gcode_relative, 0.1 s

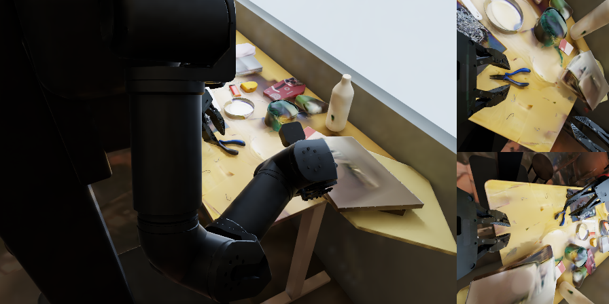R 290 -125 50, 9 49 -87, 98 -18 0, 21. L 257 182 26, 33 -36 -87, -75 -67 0, 45. Camera -119 -624 783, 33 66 -68, 89 -45 0

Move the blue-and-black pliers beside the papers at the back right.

T1 G91 G1 X0.0 Y0.0 Z0.0 A0.0 B0.0 C0.0 S20.2
T2 G91 G1 X-0.2 Y0.2 Z-1.0 A0.0 B0.0 C0.0 S44.1
